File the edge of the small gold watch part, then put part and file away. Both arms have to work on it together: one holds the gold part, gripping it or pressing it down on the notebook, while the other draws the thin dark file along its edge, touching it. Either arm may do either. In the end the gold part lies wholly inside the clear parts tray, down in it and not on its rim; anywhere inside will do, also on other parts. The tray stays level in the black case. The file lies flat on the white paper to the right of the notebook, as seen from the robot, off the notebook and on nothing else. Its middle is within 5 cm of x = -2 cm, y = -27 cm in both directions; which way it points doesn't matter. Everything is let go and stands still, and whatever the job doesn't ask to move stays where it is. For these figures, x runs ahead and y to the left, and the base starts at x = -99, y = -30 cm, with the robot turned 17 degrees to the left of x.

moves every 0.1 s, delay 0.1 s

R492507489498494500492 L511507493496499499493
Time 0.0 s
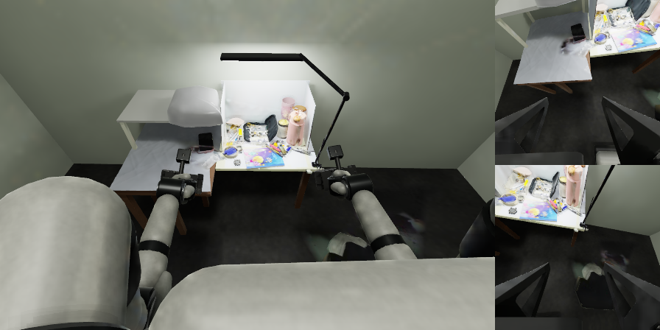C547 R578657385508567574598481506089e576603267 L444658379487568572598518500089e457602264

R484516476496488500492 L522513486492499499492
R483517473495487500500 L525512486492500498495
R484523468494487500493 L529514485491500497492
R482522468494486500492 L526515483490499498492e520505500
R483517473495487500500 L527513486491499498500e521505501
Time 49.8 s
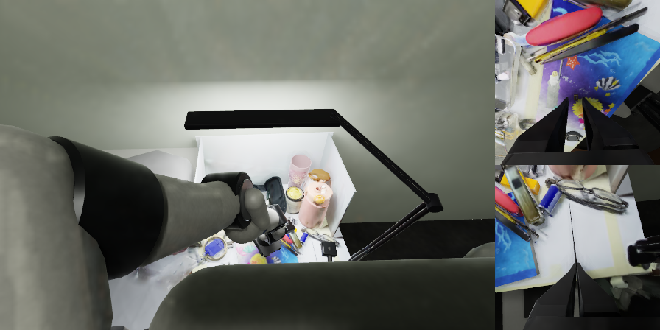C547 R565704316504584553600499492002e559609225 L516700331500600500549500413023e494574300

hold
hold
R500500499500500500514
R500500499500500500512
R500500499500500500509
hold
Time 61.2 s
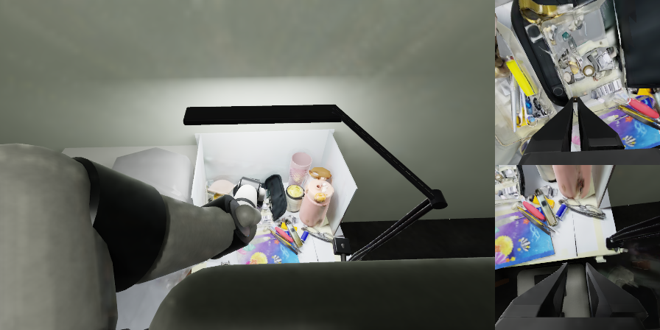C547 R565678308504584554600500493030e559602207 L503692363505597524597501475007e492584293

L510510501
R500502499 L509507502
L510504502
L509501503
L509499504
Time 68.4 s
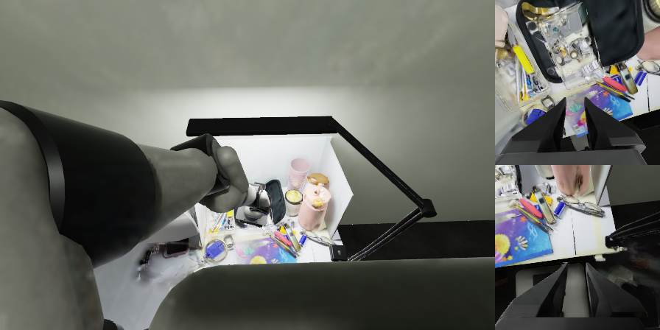C547 R565689307504585553600500493031e559604210 L508685352507597523597499474030e484563307

R500497499 L500496500
R500496500 L500496500
R500496500 L500496500
R500497499 L500496500
R500497499 L500497500
R500496500 L500497500
R500496500 L500496500
R500497500 L500496499
R500497500 L500496500
R500496500 L500496500
R500496500 L500496500
R500497500 L500496500
R500497500 L500497500
R500496500 L500497500
done
